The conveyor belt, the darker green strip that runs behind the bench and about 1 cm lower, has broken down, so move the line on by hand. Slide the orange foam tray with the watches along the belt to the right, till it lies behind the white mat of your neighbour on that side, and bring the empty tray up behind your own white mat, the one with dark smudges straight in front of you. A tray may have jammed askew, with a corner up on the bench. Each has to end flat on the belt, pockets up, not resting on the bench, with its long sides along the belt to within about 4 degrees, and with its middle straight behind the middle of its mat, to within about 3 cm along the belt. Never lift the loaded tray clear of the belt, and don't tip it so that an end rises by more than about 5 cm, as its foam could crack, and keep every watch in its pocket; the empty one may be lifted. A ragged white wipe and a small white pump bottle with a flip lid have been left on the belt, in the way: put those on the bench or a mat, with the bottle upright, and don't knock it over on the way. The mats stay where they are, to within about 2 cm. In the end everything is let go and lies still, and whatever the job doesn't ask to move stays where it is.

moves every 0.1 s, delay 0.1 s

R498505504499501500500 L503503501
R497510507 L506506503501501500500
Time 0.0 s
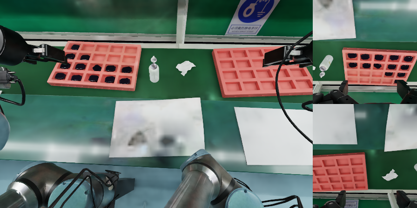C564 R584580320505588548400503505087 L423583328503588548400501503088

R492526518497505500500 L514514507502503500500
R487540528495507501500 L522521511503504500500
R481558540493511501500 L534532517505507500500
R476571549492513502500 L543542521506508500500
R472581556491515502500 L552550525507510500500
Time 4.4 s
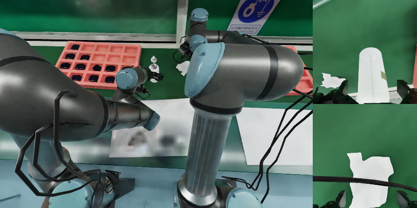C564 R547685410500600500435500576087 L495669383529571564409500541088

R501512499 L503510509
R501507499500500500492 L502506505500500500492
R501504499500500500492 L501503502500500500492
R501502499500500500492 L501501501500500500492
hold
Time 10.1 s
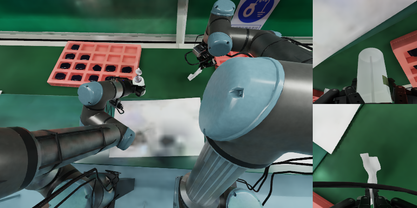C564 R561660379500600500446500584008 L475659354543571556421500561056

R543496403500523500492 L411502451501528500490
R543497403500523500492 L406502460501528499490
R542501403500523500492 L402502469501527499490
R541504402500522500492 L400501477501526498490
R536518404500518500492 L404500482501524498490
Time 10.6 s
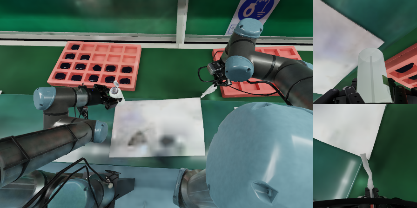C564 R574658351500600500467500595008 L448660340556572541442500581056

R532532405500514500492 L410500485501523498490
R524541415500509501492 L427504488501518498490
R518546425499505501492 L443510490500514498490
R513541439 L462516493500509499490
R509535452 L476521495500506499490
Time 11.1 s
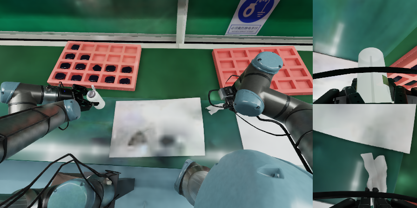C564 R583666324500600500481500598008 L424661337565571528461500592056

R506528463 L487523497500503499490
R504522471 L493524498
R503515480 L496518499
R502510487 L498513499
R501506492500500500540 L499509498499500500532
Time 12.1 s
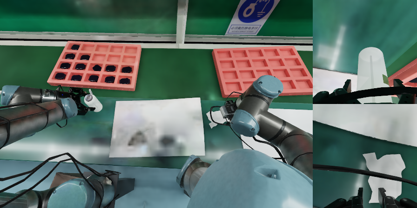C564 R585676312500600500481500598038 L419669336566571525464500593083

R500500500500500500509
R500500500500500500507
hold
hold
hold
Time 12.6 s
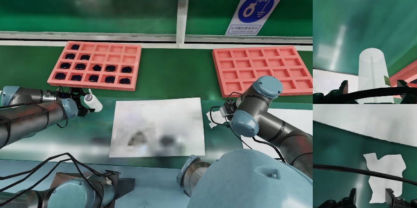C564 R585676312500600500481500598054 L419669336566571525464500593088

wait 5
R500494500 L494498498
R500489501 L488496496
R502474503 L469491489
R504462506 L453487482
R514459517500501500495 L432483480500501501500
R523460528500502500495 L416480479499502502500
R537471545500503500495 L410483498498504505500
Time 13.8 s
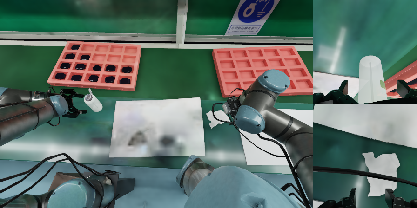C564 R586668313500600500481500598054 L409666332566571525465500594088

R549482558500504500490 L409488516497506508500
R558491569500504500500 L416496541496509512500
R563497575500504500500 L423502560495511515500
R566500579500504500500 L428507574495513517500
R567502580500504500504 L432510583495513518500
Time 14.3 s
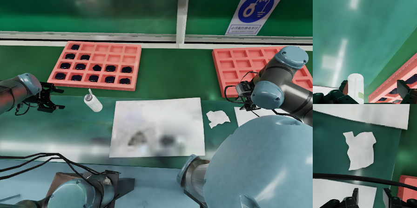C564 R601662330500600500485500599045 L383663339560578519471500596088

R568503581500505500505 L434511587495514519500
R568503581500505500505 L435512590495514519500
R568503581500505500505 L436513590496514519500
R568503581500505500500 L436513591497514519500
R568504581500504500500 L437513591497514520500
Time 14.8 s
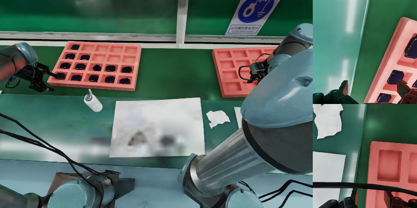C564 R621663355500600500490500599050 L362666365546589507485500599088

R568504581500504500500 L437513591498514520500
R567504581500504500500 L437513591498514520500
R567503580500504500500 L437513591499514520500
R561503573500504500500 L441512585500513518500
R555503566500504500500 L445512578500512517500
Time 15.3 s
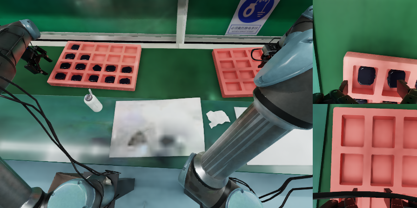C564 R641663379500600500494500600049 L343669393527596500499500600088

R543503551500503500500 L457510562500509513500
R533503538 L467509547500507510500
R521503524 L479507531500504507500
R513502514 L488506518500503504500
R507502507 L495505510
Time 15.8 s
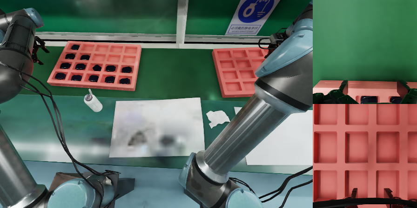C564 R653664394500600500496500600049 L331671411514599499508500600088

R504501503 L498504505
R502501501 L500504502
R502501501 L501504501
R501501500 L501504501
L501503500
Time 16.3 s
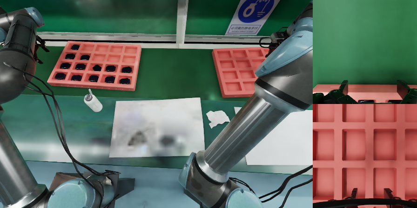C564 R655664395500600500497500600049 L330671412512599499510500600088

hold
hold
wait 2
R500505500 L501504499
R500510500 L501508500
R500523500 L503521500
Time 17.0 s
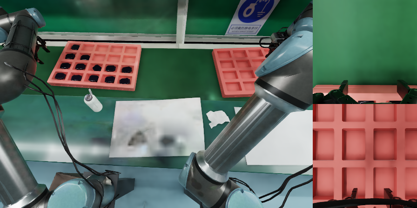C564 R655664395500600500497500600049 L330672412512599499510500600088

R500535500 L505532500
R500539500 L509541499
R499540500 L513545499
R499537500 L520536498
R499534500 L525526498
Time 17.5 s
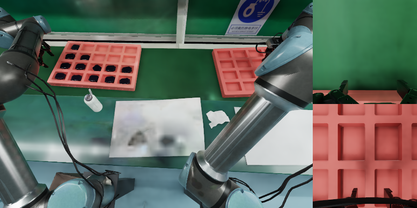C564 R655673395500600500497500600049 L332681412512599499510500600088

R499529500 L527516497
R499525500 L527506498
R499518500500500500495 L531498498
R499512500500500500495 L535496497500499499500
R499508500500500500487 L547495496
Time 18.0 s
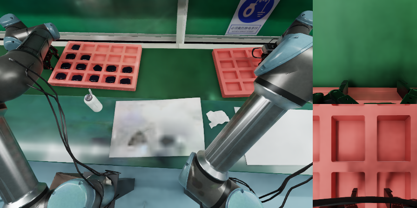C564 R655681395500600500497500600049 L339687411512599498510500600088

R500505499500500500487 L557494495
R500503500500500500460 L565494495500500498500
R500502500500500500460 L570495494
R499501500500500500460 L573495494501500498500
R499501500500500500464 L574495493501499497500
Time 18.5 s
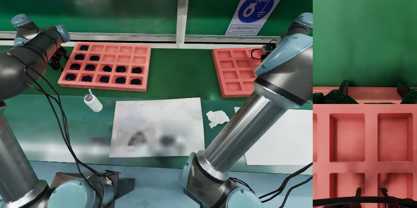C564 R655683395500600500497500600031 L356687409514599498509501600088

R499496500500500500474 L575495493
R499492500500500500478 L576496493
R500484499500500500478 L576496494500499497500
R501476499500500500478 L576496494
R504462500 L576496494
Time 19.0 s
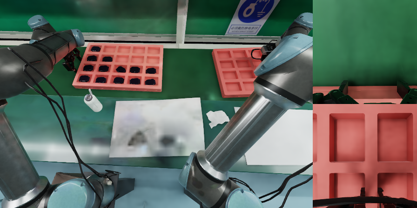C564 R655682395500600500497500600022 L378687407516599498509500600088

R507450501 L576496494500500498500
R516445500500501500490 L571496494
R500500500500500500490 L500500500500500500500
R500500500 L500500500
R497509500 L487499502
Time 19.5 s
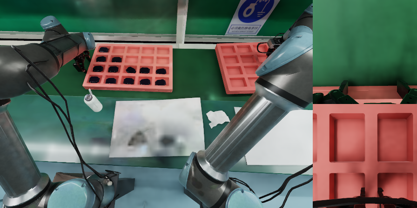C564 R656672395500600500497500600022 L392687406517598498508501600088

R496508500 L485499502
R498503500 L490500501
L494500501
L497499500
hold
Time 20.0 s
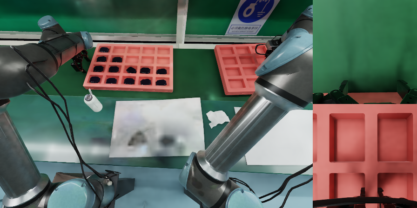C564 R656675394500600500497500600022 L388687406517599498508501600088

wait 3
R497496499
R494493497
R485484492
R477475487
R461466479
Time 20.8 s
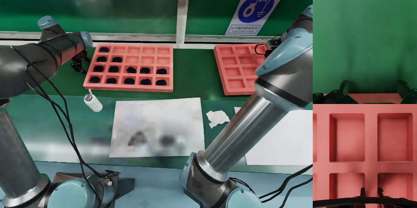C564 R654673394500600500497500600022 L388687406517599498508501600088

R448460471
R432464462
R420471456
R412480451501501499490
R407488448
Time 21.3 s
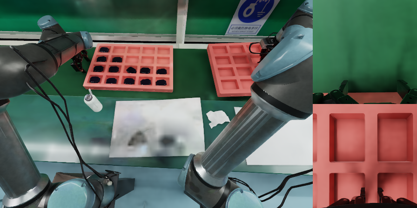C564 R638664385500600499497501600022 L388687406517599498508501600088

R404493446500502500490
R403496445
R403498444500502500490
R403499444
R402499444
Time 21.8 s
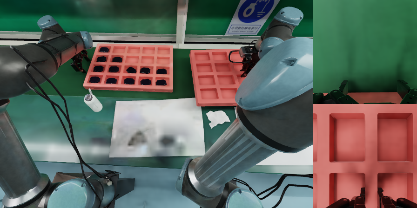C564 R609661370500600499498501600022 L388687406517599498508501600088

R402499444501502500490
R402499444
R402500444
R403500444500502500490
R403500444
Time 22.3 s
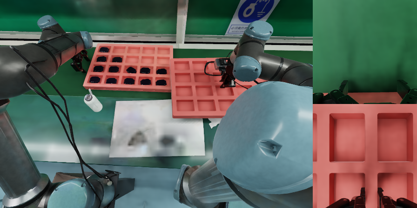C564 R579661353500600500500500600022 L388686406517599498508500600088

R403500444
R403500444500502500490
R403500444
R403500444
R403499444500502500490
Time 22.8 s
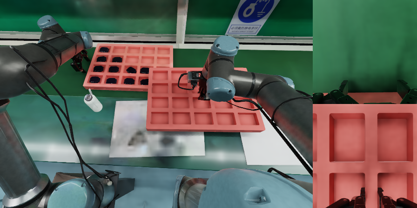C564 R550661337500600500502500600022 L388686406517599498508500600088

R403499444
R403499444
R403500443500502500490
R408500446
R414500449
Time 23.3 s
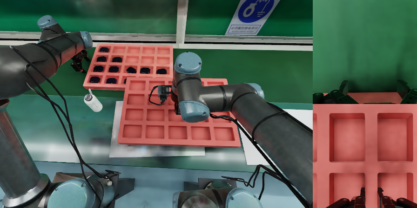C564 R520661321500600500503500600022 L388686406517599498508500600088

R428506457
R440512465
R458525476
R473537484
R485539491
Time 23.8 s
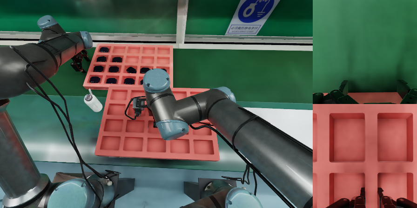C564 R499664309500600500504500600022 L388686406517599498508500600088

R492538495
R496532497
R498526498
R499518499
R500511499
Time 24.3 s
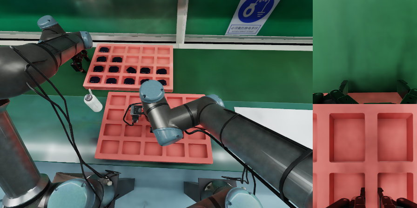C564 R496674308500600500504500600022 L388687406517599498508501600088

R500507500500501500527
R500505500500501500527
R500503500500501500527
R500502500500501500527
R500501500500500500525
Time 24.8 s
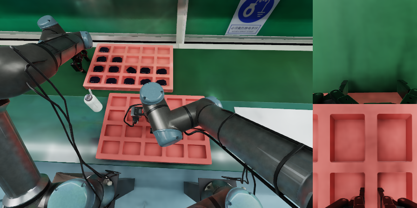C564 R496677308500600500505500600033 L388687406517599498508501600088

R500501500500500500509
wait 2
R500494500
R500487500
R500469501
R499451503501499500500
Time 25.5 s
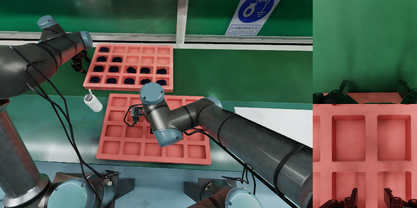C564 R496676307500600499505501600050 L388687406517599498508501600088

R496447514501494499500
R494447525501489498500
R489461544501481496500
R486475560501474495500
R482487573501468495500
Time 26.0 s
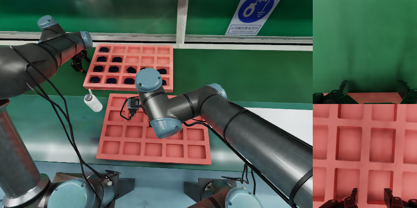C564 R495663313501600500497500600050 L388687406517599498508501600088

R480496581501465494500
R479500586501462494500
R479502589502461494500
R478503590503461494500
R478504590503461494500
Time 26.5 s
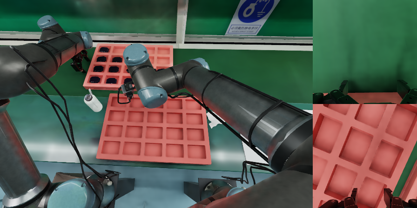C564 R490661336507600503461500592050 L388687406517599498508501600088

R478504590504461494500
R478504591504461495500
R478504591505461495500
R478504591505461496500
R478504592506461496500
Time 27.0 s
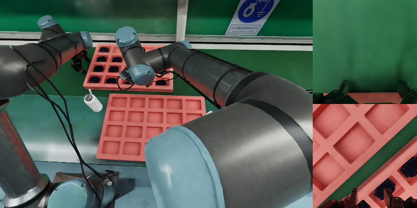C564 R483662363510599510428500569050 L388687406517599498508501600088

R478504592506461496500
R478503592506461497500
R478503591507461497500
R480503585506464498500
R481503578506466498500
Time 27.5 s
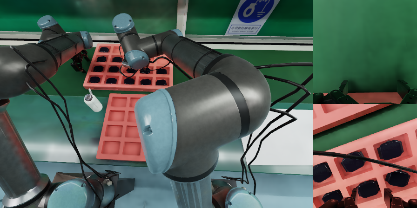C564 R476664390507598519406500534050 L388687406517599498508501600088

R486502562505473499500
R489501548504480499500
R493500531502487500500
R496500519501493500500
R498499510501496500500
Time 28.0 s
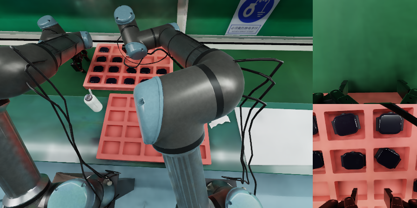C564 R472665408502597525400500509050 L388687406517599498508501600088

R500499505
R500499503
R501499502
R501499502
hold
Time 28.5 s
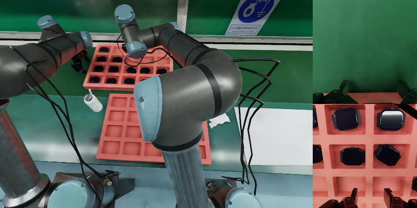C564 R472665409502597526400500506050 L388687406517599498508501600088

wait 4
R499505501
R500510502
R500522506
R500533509
R500537510
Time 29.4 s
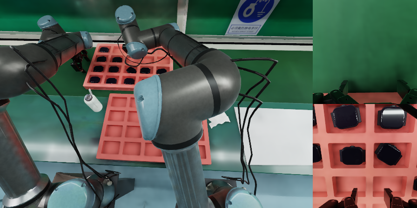C564 R472667410502597526400500506050 L388687406517599498508501600088

R500537511
R500535510
R501532509
R501527507
R501524506
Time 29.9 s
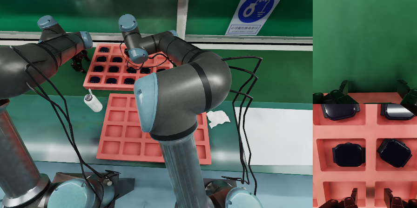C564 R472677413502597526400500506050 L388687406517599498508501600088

R500517504500500500491
R500511503500500500491
R500507502500500500483
R500504501500500500483
R500502500500500500460
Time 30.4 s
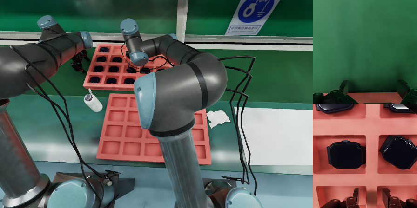C564 R472682415502597526400500506042 L388687406517599498508501600088

R500501500500500500460
R500501500500500500464
R500500500500500500467
R500500500500500500477
R500500500500500500481
